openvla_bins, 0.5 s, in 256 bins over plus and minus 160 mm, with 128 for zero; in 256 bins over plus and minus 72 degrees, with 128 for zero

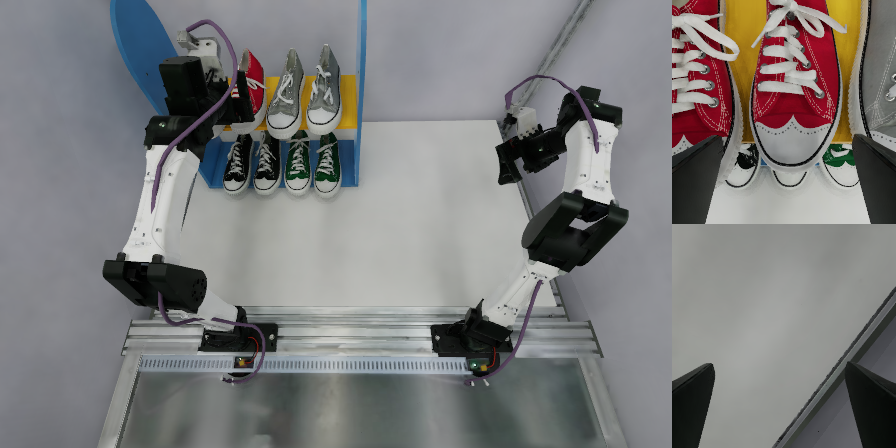R 478 -141 819, -20 8 98, 87 -45 22, 85. L -247 -278 705, 1 -65 76, 100 -2 -3, 86. Camera 859, -3 -47 -88

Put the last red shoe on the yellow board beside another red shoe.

128 128 128 128 128 128 255 131 210 84 139 129 129 255
